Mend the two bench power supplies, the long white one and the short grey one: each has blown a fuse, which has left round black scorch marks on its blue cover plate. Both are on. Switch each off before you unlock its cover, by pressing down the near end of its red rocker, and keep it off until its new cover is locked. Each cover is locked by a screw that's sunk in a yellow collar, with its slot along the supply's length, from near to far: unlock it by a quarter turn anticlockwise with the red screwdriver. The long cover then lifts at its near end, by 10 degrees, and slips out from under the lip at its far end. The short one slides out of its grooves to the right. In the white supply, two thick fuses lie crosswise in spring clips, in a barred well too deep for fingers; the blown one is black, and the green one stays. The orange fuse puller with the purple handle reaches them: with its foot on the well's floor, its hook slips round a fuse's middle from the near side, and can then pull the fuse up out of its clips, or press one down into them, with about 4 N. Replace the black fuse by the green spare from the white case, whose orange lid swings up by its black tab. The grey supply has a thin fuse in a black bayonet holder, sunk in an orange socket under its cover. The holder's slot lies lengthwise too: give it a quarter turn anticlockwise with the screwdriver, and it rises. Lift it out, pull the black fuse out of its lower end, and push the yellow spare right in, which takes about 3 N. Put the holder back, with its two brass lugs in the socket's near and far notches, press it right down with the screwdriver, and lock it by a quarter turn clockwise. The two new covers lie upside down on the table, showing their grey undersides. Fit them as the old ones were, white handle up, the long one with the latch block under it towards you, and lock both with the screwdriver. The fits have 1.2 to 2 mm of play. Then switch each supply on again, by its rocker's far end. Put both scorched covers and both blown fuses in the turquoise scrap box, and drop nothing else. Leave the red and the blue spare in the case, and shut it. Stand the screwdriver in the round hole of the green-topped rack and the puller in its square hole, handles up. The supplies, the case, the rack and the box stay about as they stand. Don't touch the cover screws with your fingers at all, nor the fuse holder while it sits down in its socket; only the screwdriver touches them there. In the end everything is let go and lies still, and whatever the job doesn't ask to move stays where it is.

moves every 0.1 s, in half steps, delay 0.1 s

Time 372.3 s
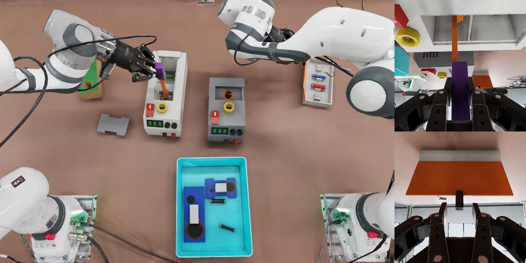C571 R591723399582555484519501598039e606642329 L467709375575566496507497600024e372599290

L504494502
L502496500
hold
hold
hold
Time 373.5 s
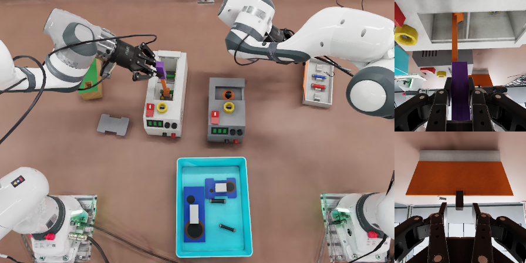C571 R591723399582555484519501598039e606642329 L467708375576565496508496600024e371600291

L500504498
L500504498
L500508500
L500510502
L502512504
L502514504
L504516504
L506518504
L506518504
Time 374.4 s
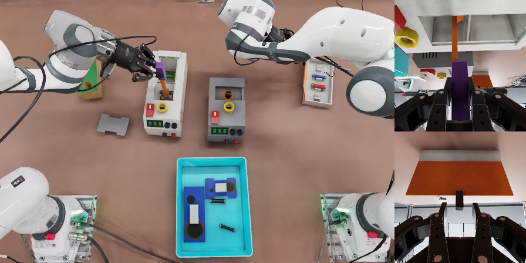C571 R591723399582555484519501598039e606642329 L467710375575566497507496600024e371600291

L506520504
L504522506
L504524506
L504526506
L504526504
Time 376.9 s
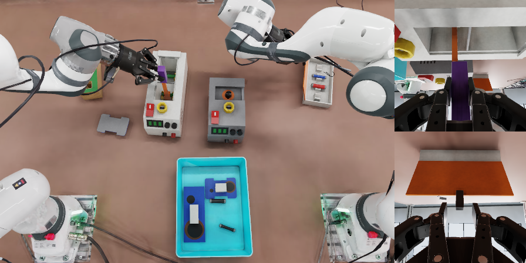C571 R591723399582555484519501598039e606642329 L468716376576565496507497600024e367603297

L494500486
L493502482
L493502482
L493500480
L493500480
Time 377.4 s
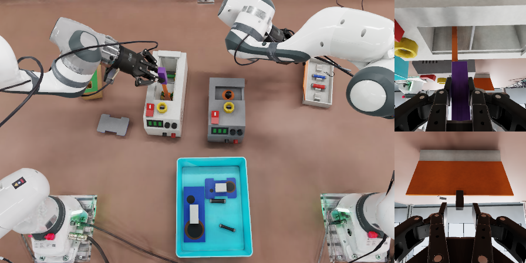C571 R591723399582555484519501598039e606642329 L467716374576565496508498600024e367603297

L493500480
L493500478
L493498476
L493498480
L491498478
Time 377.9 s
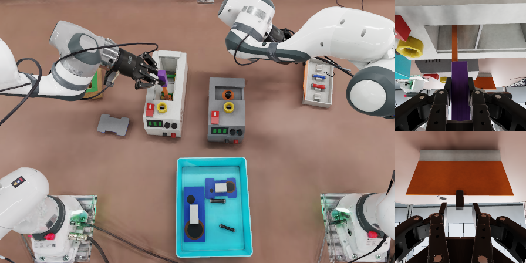C571 R591723399582555484519501598039e606642329 L468716371577564495508498600024e366603296

L491498478
L491498480
L491498482
L491498482
L492498486
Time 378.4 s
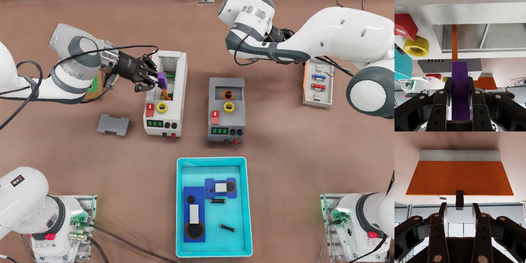C571 R591723399582555484519501598039e606642329 L468715369576564496508497600024e368601293

L492498488
L492498492
L492498494
L492498494
L494498494
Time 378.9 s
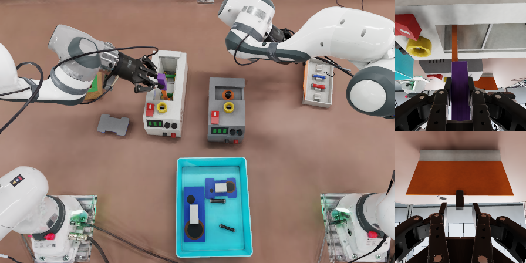C571 R591723399582555484519501598039e606642329 L468715368576564496508497600024e369600292

L494500496
L494500498
L496500500
hold
hold
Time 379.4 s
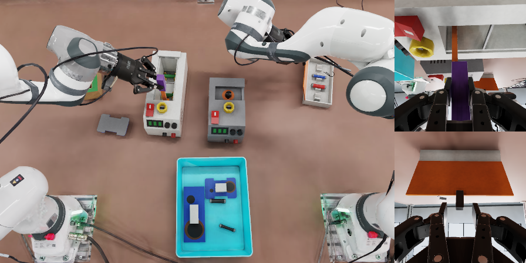C571 R591723399582555484519501598039e606642329 L467715367575566496508497600024e371599290

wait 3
R508506498
R516512496
R524516495 L504500500
R530520495 L504500500
R532522495 L504500500
R530522497 L504500500
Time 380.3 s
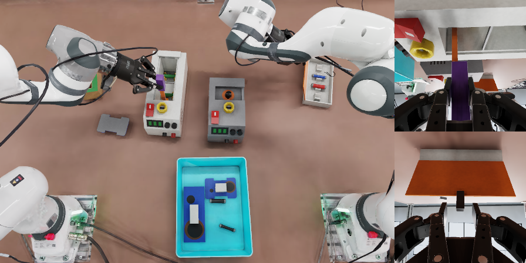C571 R593724398583554483519502598039e607642329 L466715367575566497508496600024e372599289

R528520497 L504500500
R524518497 L504500500
R522514497 L504500500
R522512495
R520508495506498500500
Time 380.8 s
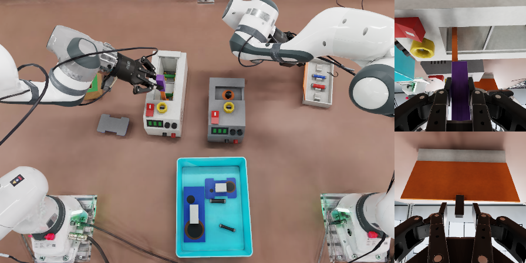C571 R595726398583553482519503598039e608642330 L467715367575566496508497600024e372599289

R520506497506498500500
R518504497508498500500 L500498504
R518504499508498502500 L500498504
R516502498508498502500 L500498504
R516502498508500500500 L500498504
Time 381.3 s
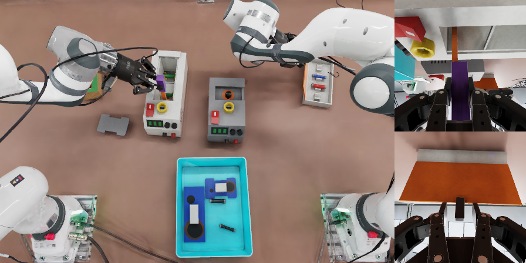C571 R596727398583554482519504598039e609641330 L467715367576565496508497600024e371599290

R516500496508500500500 L500498504
R514502496508500500500
R514502494
R512502490
R508506488500498498461
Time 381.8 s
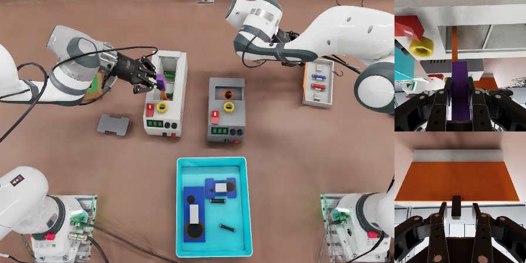C571 R598726398582555484520500598039e610639329 L467715367576565496508497600024e371599290

R502508490498498498461
R498508494498498500463
R496504498498500500478
R496504502498500500485
R496504502498500500485
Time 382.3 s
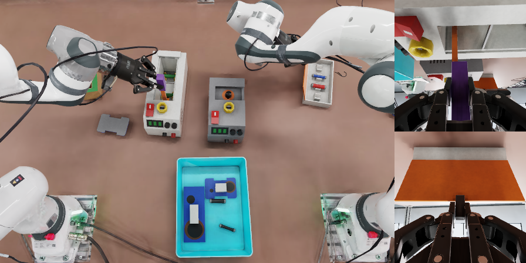C571 R599727397583554484519500598015e611638329 L467715367576565496508497600024e371599290

R496504502498500500485
R496504502
R496504502
R496504502
R496504502
R496504502
R496504502
R496504502
R496504502
R496504502
R496502502
R496502500
R498502500
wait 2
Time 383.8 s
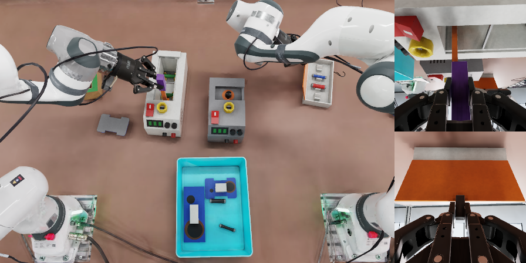C571 R598727397583554484519501598015e611638329 L467715367576565496508497600024e371599290

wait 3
R506500500502500508490
R512496498504500514490
R520494497505500522490
R526492495507500528490
R534490491507500530490
R542488487509500530490
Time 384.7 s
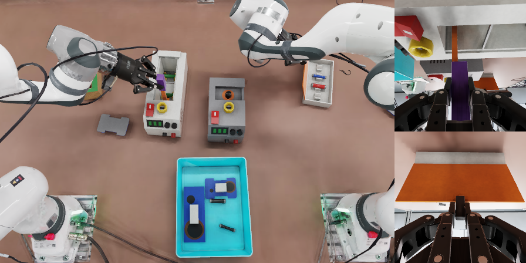C571 R598727398578561483519502598015e614636329 L467715367576565496508497600024e371599290

R550486485509500530490
R553486484509498528490
R557486482509498528490
R559488480511498528490
R561490480511498530490
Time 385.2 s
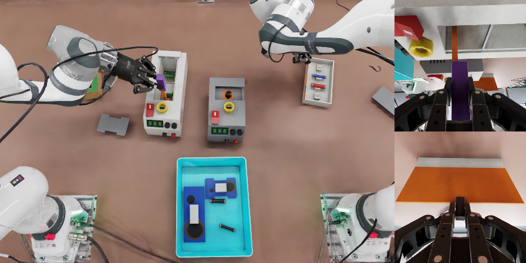C571 R602726397563576485519503598015e626623323 L467715367576565496508497600024e371599290

R563492480511498530490
R565494480511498532490
R565496478511500532490
R565498476511500532490
R565502476511500530490
